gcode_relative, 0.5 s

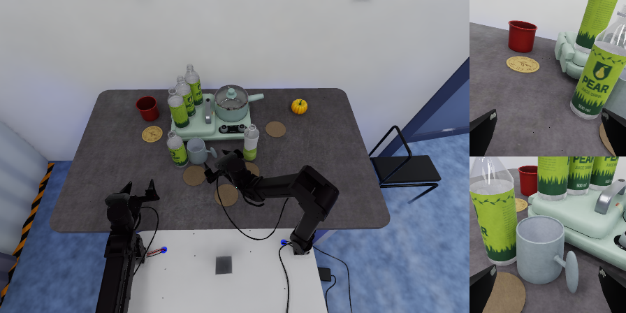R 329 6 135, 78 56 -30, 59 -81 3, 88. L 235 287 128, 98 -8 -18, -4 -98 22, 88. Camera -198 -42 977, 53 -3 -85, -5 -100 0

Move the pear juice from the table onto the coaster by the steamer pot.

T1 G91 G1 X38.0 Y102.3 Z-0.1 A0.0 B2.2 C10.0 S87.8
